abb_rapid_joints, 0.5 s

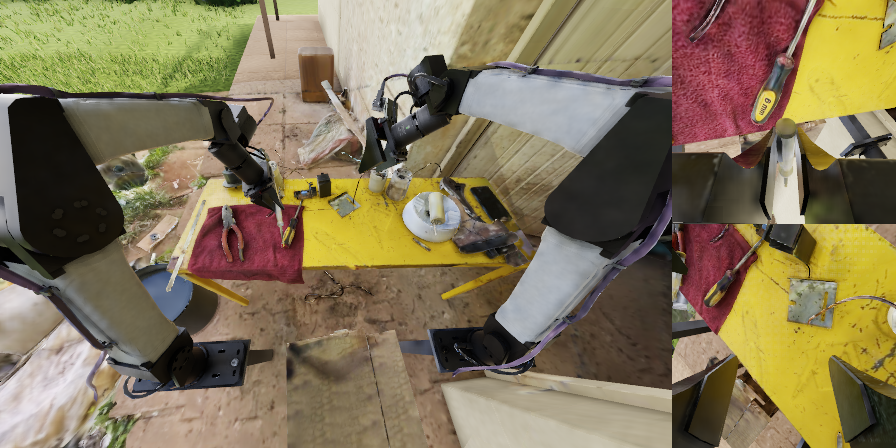R joints 15 116 103 -49 -37 -5, 420 -98 175, 23 67 -70, 56 -68 -47, 82. L joints -12 115 92 -60 21 -27, 352 161 101, 3 -38 -93, 25 -90 37, 15. Camera 18 24 515, 54 -5 -84, -5 -100 2
T_ROB_R: MoveAbsJ [14.8,115.7,103.4,-48.5,-36.6,-5.2], vmax, fine, tool0;
T_ROB_R: g_MoveTo 82.1;
T_ROB_L: MoveAbsJ [-11.5,115.1,91.7,-60.3,21.1,-27.2], vmax, fine, tool0;
T_ROB_L: g_MoveTo 15.2;

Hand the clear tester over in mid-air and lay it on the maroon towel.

T_ROB_R: MoveAbsJ [10.2,124.7,116.4,-56.8,-29.5,-33.1], vmax, fine, tool0;
T_ROB_R: g_MoveTo 81.8;
T_ROB_L: MoveAbsJ [-7.4,117.3,89.2,-61.0,2.0,-26.8], vmax, fine, tool0;
T_ROB_L: g_MoveTo 0.0;
